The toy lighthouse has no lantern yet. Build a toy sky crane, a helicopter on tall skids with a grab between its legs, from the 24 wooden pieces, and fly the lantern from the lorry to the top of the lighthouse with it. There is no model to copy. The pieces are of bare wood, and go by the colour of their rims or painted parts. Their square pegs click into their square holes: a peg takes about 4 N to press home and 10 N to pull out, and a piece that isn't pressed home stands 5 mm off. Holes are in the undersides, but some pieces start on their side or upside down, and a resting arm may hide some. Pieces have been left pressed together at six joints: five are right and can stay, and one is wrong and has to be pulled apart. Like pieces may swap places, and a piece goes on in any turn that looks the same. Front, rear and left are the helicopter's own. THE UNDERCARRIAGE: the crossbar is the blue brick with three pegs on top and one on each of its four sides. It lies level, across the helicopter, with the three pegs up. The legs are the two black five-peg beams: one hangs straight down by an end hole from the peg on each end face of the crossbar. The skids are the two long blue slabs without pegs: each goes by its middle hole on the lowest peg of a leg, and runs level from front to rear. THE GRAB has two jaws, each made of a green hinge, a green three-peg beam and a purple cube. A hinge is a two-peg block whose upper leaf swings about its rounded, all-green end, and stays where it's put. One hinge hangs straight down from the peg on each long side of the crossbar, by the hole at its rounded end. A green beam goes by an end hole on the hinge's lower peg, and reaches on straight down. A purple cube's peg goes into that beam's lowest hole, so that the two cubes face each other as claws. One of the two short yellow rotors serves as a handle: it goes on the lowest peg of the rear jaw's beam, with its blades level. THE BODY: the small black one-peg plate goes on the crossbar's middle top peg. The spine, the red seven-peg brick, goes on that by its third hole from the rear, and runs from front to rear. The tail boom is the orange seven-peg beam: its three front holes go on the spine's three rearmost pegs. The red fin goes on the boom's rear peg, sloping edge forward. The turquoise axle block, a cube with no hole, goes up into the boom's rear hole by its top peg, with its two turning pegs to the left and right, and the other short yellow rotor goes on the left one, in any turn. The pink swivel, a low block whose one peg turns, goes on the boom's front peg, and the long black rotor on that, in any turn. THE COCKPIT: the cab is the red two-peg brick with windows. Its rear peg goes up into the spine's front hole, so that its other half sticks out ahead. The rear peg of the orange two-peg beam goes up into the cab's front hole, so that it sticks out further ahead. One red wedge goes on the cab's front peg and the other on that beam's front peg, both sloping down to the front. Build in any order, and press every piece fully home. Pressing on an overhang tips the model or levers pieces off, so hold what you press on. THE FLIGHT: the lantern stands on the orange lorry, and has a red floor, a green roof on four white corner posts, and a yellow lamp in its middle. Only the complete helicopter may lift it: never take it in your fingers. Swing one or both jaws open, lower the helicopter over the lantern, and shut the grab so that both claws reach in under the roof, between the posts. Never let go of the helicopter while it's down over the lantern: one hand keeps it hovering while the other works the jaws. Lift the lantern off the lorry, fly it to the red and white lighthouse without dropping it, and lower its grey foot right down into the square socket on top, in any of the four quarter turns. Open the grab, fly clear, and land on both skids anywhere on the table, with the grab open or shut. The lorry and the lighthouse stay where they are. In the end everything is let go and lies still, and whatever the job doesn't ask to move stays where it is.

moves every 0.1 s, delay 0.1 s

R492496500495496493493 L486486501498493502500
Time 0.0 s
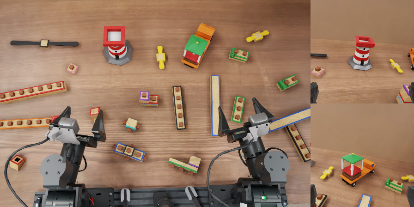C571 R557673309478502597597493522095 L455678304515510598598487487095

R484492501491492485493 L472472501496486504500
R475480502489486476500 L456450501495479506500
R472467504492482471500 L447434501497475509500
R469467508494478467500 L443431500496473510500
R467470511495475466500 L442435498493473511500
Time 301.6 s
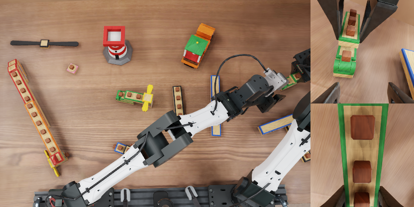C571 R626711347498600497542498409031 L609707330588537531540479411049

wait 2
R499509498499500501490
R497520495497501502490
R494530490493501504490
R491539484490501506490
R491537485490501506490
R491536485490501506490
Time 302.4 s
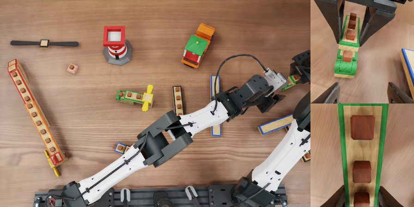C571 R625713346498600497542498409031 L609707330588537531540479411049

R492536485490501506490
R491536485490501506490
R495522491494501503490
R499507498498501501490
R500501500500501500490
R501494502501501499490
R501494502
R501495502
R501494502
R501495502
R501495502
R501495502
R501495502
R501495502
R501495502
R501495503
R501495503
R502495503
R501495503
R501496502
R500498501
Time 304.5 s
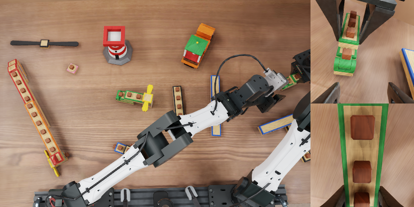C571 R626712347499600498541499409031 L609707330588537531540479411049

R500498501
R500498501
R500498501
R500498501
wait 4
R499499500501499500519
R499499500501500500519
R499499499500500501516
R499499498
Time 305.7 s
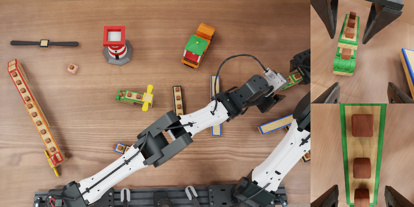C571 R626712347499600498541499409048 L609707330588537531540479411049

hold
hold
R500490500 L495501499493496505512
R500480500500500500500 L492502498486492509512
R502469503 L485495497481486512506
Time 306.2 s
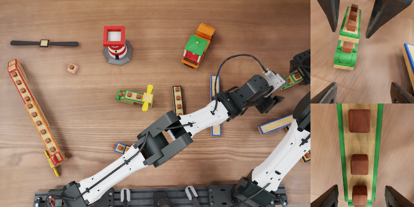C571 R626711346498600497541498409048 L607711329584545530543476413058

R503463504503500498500 L482478497480482511500
R508460498504501497500 L475466493480478511500
R512457491505501497500 L468465490480476513500
R523454478508501494500 L461465488482473514500
R532452468510501492500 L457465487484471514500
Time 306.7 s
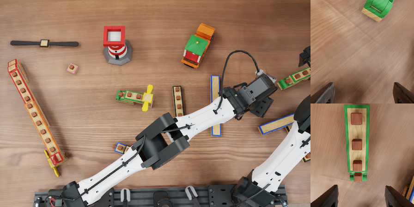C571 R627696345500600500540500408048 L595716324558577527570469436061

R533455454510500490500 L451465485488470515500
R531462449509500490500 L449465485491469515500
R524470443506499490500 L447460486495470515500
R520474442505499489500 L446459486498471515500
R514477439504498488500 L451458488501474512500
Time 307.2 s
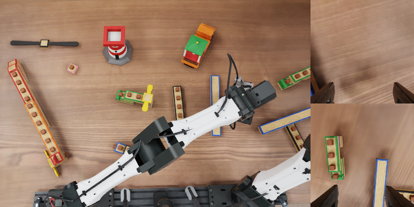C571 R642674326517597517536510407048 L571715315517596520595489471061

R511478437504498486500 L455459490503477511500
R505482434502499485500 L471467495504484506500
R501485433501499484500 L486476500505490501500
R495491435499500484500 L495481502505495498500
R492496436497500484500 L496482500504498499500
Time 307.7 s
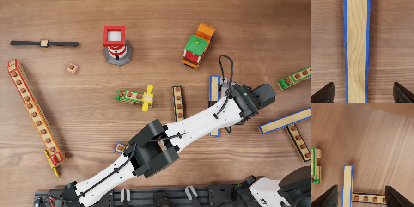C571 R646659298541588525535510407048 L559709312498598521600503493061

R489503444495500485500 L497482499503499499500
R489507450494500487500 L498481499503499498500
R493512470494499494500 L498483500503500498500
R498514487495498499500 L497488500
R503517499497498503500 L499496501
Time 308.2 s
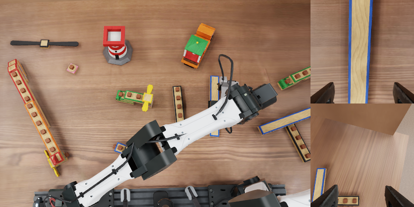C571 R642654277561576522533500406048 L558705312499597523600502495061

R504518500498499504500 L499503500
R504516500498499504500 L500505499
R504516501499500504500 L500505499
R503514501499500504500 L500504500
R502510501499500503500 L500504500
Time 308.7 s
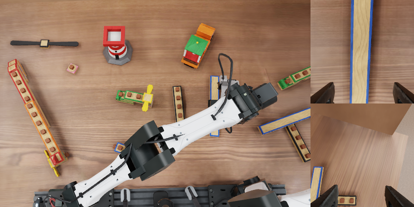C571 R642656276560577521535499406048 L558703312499597524600502495061

R501505501 L500504500
L501503500
L501503500
L501503500
L501503500
L501503500
L501502500
L501503500
L501502500
L500502500
L501502500
L501502500
L501502500
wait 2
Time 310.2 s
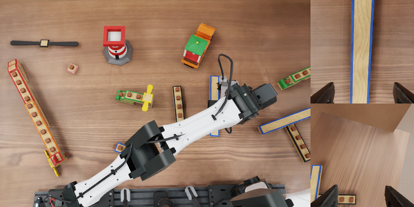C571 R642658276559578520535499406048 L558704311499597524600503495061

hold
L501498500
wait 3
L497509505500502499500
L494519510500503499500
L488527508498503502500
L488521507498502503500
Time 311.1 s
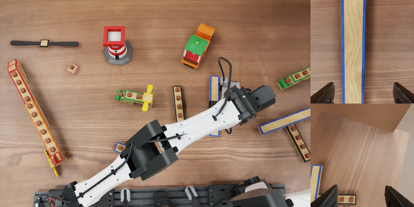C571 R642658276559578520535499406048 L560709312501597525600501492061

L490515509
L490518507
L489521505498500503500
L488521504497500503500
L488519504497499503500
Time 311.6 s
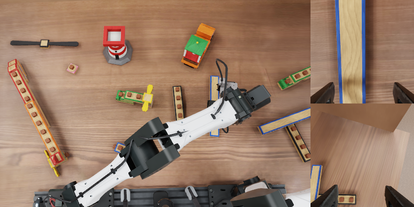C571 R642658276559578520535499406048 L560713315503596526600499490061

L487518503497499504500
L488515502497499504500
L489513501497499503500
L489512502497499503500
L489511501497499503500
